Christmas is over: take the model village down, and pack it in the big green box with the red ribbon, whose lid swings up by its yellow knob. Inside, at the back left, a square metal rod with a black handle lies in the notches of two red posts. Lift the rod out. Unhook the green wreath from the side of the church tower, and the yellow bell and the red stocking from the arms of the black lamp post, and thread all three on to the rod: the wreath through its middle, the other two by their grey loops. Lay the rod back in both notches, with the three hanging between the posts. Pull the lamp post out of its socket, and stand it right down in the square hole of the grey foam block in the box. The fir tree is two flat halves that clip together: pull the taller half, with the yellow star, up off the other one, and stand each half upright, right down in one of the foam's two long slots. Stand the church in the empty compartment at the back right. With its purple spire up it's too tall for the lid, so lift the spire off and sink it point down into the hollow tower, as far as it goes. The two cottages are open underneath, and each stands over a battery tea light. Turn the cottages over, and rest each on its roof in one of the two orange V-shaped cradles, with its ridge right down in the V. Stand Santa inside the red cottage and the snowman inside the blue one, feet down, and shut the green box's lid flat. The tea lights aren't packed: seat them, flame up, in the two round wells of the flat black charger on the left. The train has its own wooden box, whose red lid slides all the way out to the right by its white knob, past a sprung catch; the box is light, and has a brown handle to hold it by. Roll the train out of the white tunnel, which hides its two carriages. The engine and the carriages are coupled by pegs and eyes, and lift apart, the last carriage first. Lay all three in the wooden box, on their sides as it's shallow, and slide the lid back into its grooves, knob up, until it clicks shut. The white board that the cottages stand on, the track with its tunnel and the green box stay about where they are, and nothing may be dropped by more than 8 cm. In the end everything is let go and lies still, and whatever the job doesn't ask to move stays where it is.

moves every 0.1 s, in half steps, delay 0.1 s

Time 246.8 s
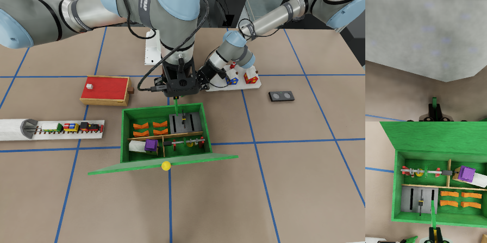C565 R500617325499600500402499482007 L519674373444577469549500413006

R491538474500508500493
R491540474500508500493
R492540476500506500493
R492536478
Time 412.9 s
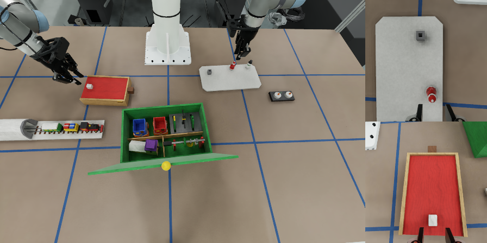C565 R393651367534594500500500400037 L579653415500600500489500599038

L502530500
L502528500
L502526498
L502526498
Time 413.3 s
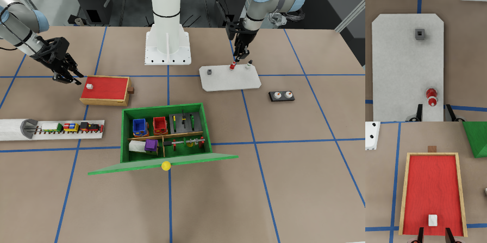C565 R393651367534594500500500400037 L579656415500600500489500599038

L502524498
L502522498
L502520500
L502518500
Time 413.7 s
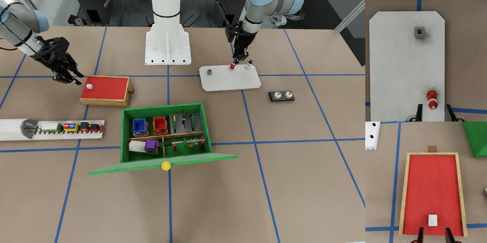C565 R393651367534594500500500400037 L579659415500600500489500599038

L502516500
L502516500
L500514500
L500514500
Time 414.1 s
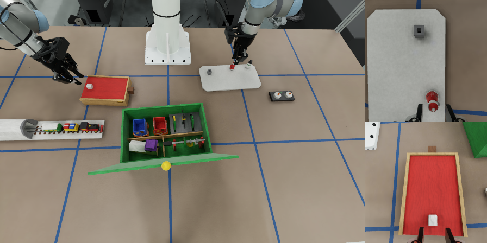C565 R393651367534594500500500400037 L579660415500600500489500599038

L500512498
L502512498
L502512498
L502512498
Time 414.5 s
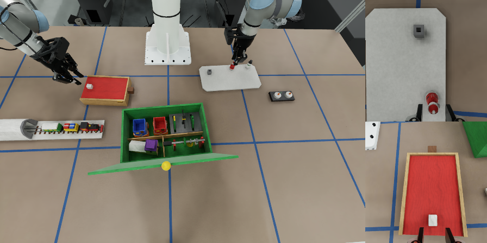C565 R393651367534594500500500400037 L579662415500600500489500599038

L502510500
L502510500
L502510500
L502510500
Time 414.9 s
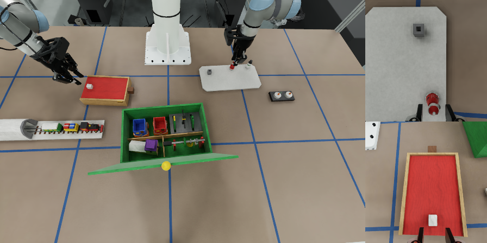C565 R393651367534594500500500400037 L579663415500600500489500599038

L502510498
L500510498
L500508498
L500506498
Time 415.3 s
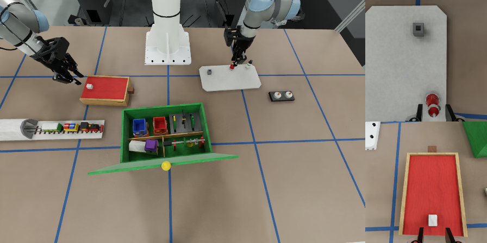C565 R393651367534594500500500400037 L579663415500600500489500599038

L502506500
L502504500500498500461
L502502500500498500461
L502502500500498500461
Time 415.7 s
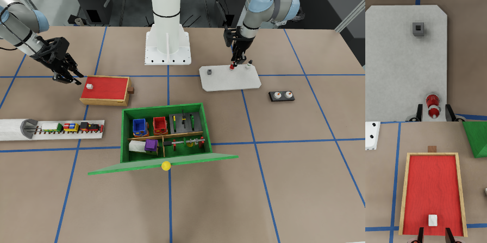C565 R393651367534594500500500400037 L579664415500600500489500599038

hold
L502500500500500500470
L502500500500500500482
L502500500500500500483
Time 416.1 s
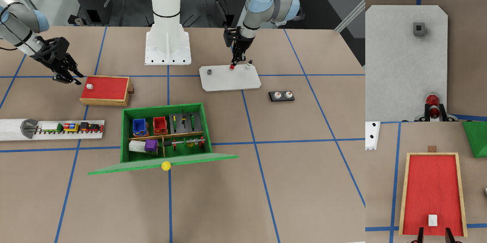C565 R393651367534594500500500400037 L579664415500600500488500599017

L502500500500500500483
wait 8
L502476498
L502450498
L480430478
L457418458
L452428451
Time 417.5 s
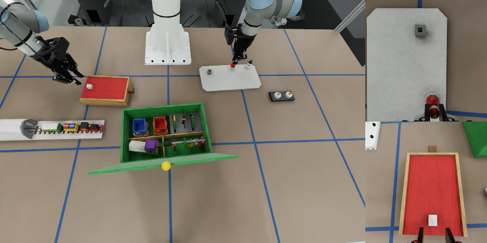C565 R393651367534594500500500400037 L579659414500600500488500599017

L450442452
L457454458
L462464463
L464468465
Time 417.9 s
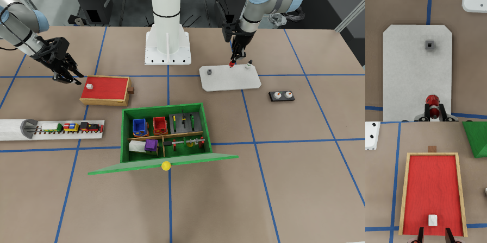C565 R393651367534594500500500400037 L573652409500600500488500599017

L465472467
L465472467
L469474470
L469474470
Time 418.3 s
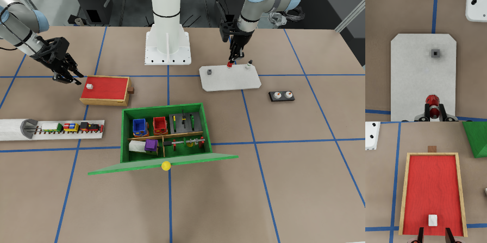C565 R393651367534594500500500400037 L569649405500600500488500599017

L469474470
L469474470
L467474470
L467474470
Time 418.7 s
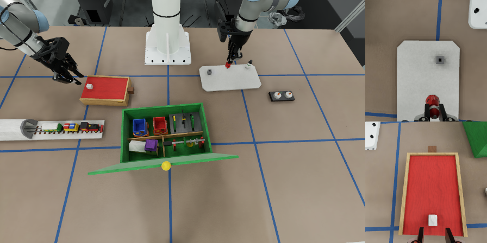C565 R393651367534594500500500400037 L566647401500600500488500599017

L467474470
L467474468
L469476470
L469478470
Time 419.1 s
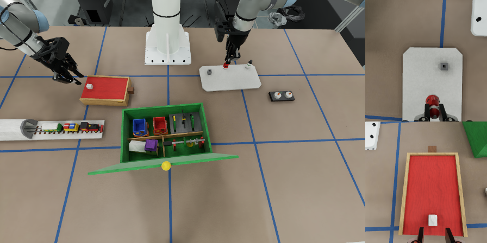C565 R393651367534594500500500400037 L562644397500600500488500599017

L469480470
L469480468
L469480468
L468480466
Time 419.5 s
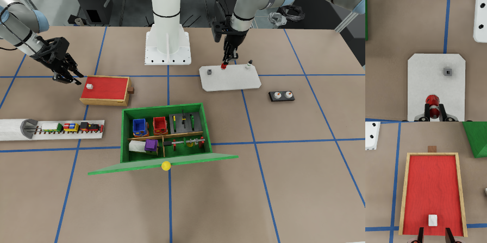C565 R393651367534594500500500400037 L558642394500600500488500599017

L468480466
L468480466
L469482470
L469484470
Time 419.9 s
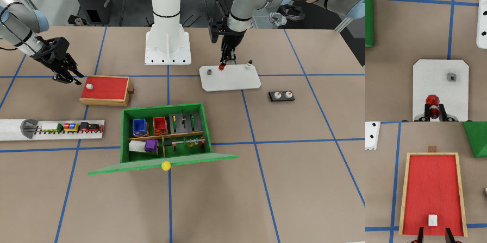C565 R393651367534594500500500400037 L554639390500600500488500599017

L469486468
L467488468
L468488466
L466488465
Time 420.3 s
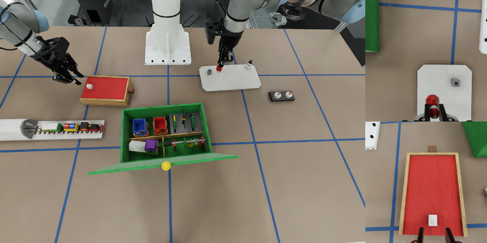C565 R393651367534594500500500400037 L550638386500600500488500599017

L466488465
L466488465
L469490468
L469492468
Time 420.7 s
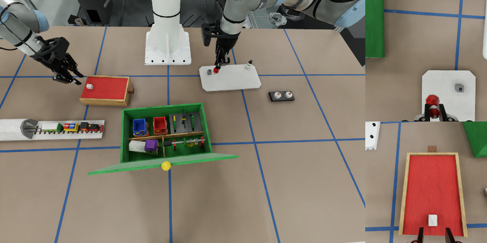C565 R393651367534594500500500400037 L546637382500600500488500599017

L468494466
L468494466
L466494465
L466496465
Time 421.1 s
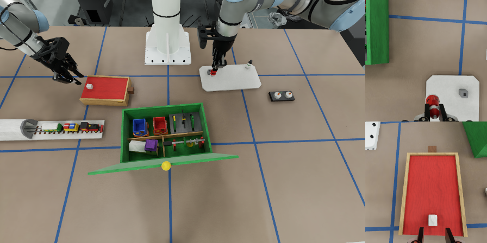C565 R393651367534594500500500400037 L542636378500600500488500599017

L466496465
L466496463
L468496466
L468496466
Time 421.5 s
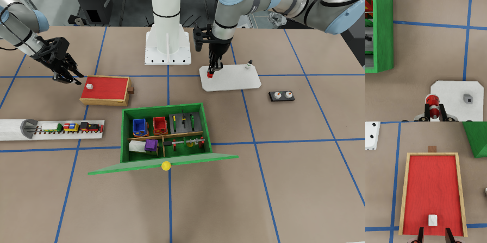C565 R393651367534594500500500400037 L538636374500600500488500599017

L467496468
L466496465
L466498465
L466498465
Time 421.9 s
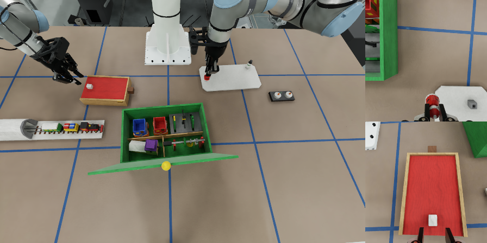C565 R393651367534594500500500400037 L534636370500600500488500599017

L466498465
L464498465
L467498468
L468498466
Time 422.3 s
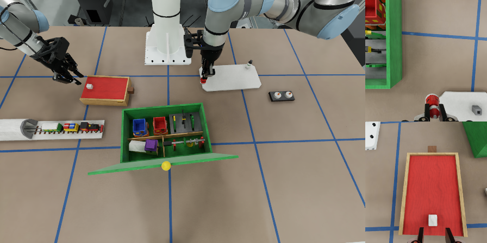C565 R393651367534594500500500400037 L530636366500600500488500599017

L468498466
L466496465
L466496465
L466496465
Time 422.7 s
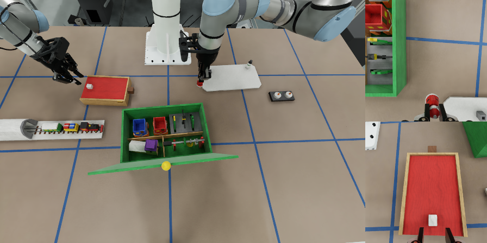C565 R393651367534594500500500400037 L526636362500600500488500599017

L466498465
L464498463
L468498466
L468496466
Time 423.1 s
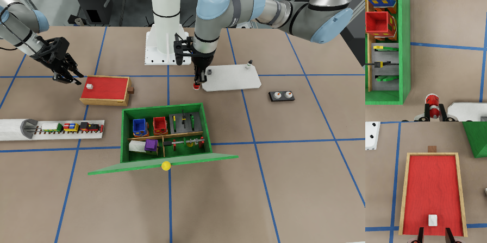C565 R393651367534594500500500400037 L522636358500600500488500599017

L466496465
L466496465
L464496465
L464496465
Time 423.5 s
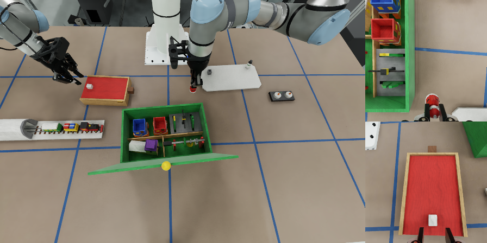C565 R393651367534594500500500400037 L518636354500600500488500599017

L464496465
L464496463
L468498466
L466498465
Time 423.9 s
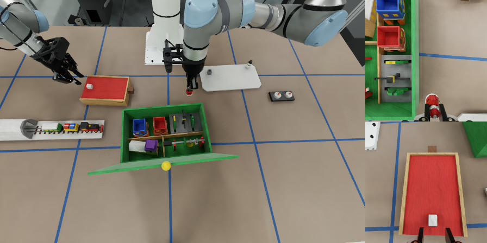C565 R393651367534594500500500400037 L514636350500600500488500599017

L466498465
L466496465
L464496465
L464496465
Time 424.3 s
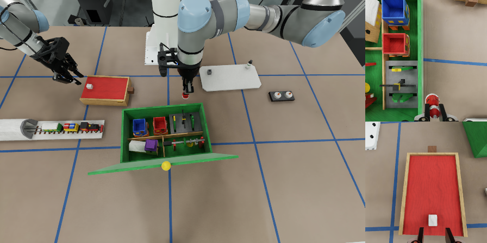C565 R393651367534594500500500400037 L510636346500600500488500599017

L464496465
L464496463
L466496465
L466496465
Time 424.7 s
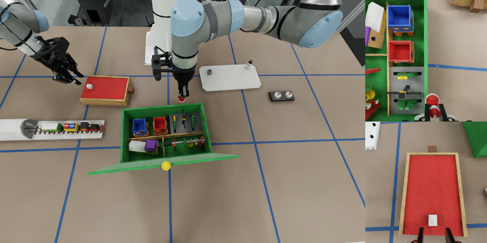C565 R393651367534594500500500400037 L506636342500600500488500599017

L466496465
L466496465
L464496465
L464496465
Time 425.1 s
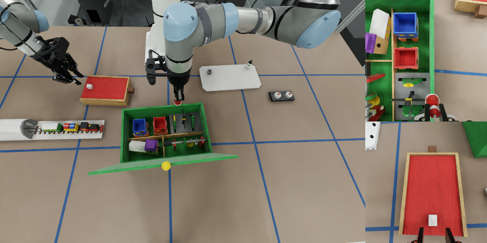C565 R393651367534594500500500400037 L502636338500600500488500599017

L464496463
L464496463
L468496466
L466496465
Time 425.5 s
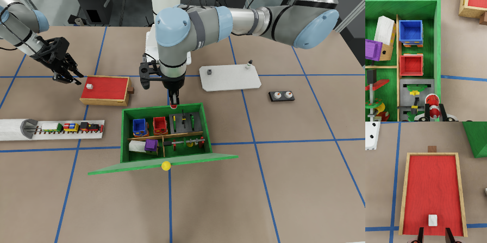C565 R393651367534594500500500400037 L498636333500600500488500599017

L466496465
L464496465
L466494465
L465494467
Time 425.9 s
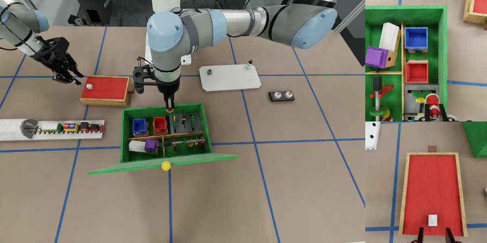C565 R393651367534594500500500400037 L494636329500600501488500599017

L467494468
L471496470
L473496473
L476496475
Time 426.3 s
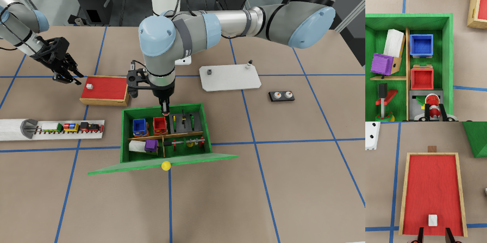C565 R393651367534594500500500400037 L490636326500600501488500599017

L478496478
L481498482
L484502485
L486506487
